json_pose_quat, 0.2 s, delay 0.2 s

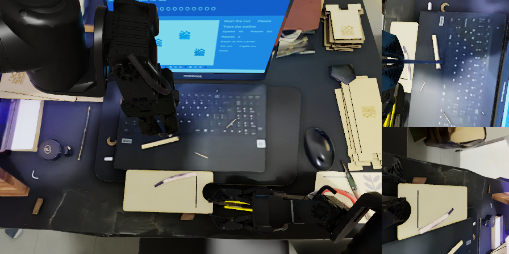R 153 16 36, -2 79 -61, 100 3 0, 25. L 291 124 177, -19 -3 -98, 13 -99 0, 8. Camera 153 30 716, 27 7 -96, 6 -100 -6
{"right": {"position": [0.153, 0.016, 0.036], "rotation": [0.315, -0.624, -0.646, -0.307], "gripper": 0.025}, "left": {"position": [0.291, 0.124, 0.177], "rotation": [0.006, 0.993, 0.065, -0.094], "gripper": 0.008}}

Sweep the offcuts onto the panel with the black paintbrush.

{"right": {"rotation": [0.314, -0.624, -0.646, -0.306], "gripper": 0.018}, "left": {"position": [0.270, 0.119, 0.187], "rotation": [0.002, 0.995, 0.008, -0.098], "gripper": 0.000}}
